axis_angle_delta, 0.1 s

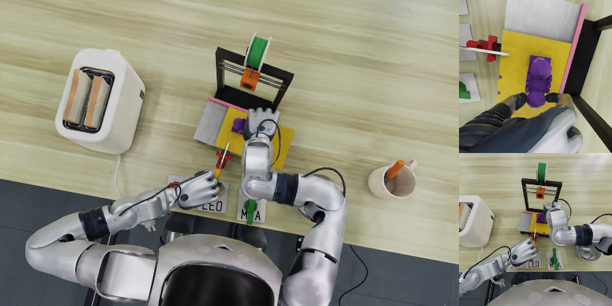R 325 -23 126, 4 10 -99, 100 2 4, 23, tips -4 77 133, -2 114 132, -11 81 86, -26 81 86, -39 85 77. L 173 48 103, 37 -27 -89, 23 -90 37, 18, tips 4 80 132, 2 114 133, 12 82 88, 27 82 88, 40 86 80. Camera 132 14 819, 17 1 -98, 19 -98 2

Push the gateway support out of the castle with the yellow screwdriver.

right position: -0.8 1.1 -0.3; rotation: 0.27 -0.90 -0.33 1.0; gripper: 0.0; thumb: 0.0 0.0 0.0; index: 0.0 0.0 0.0
left position: -0.5 -0.4 0.4; rotation: -0.86 -0.33 -0.39 1.1; gripper: 0.0; thumb: 0.0 0.0 0.0
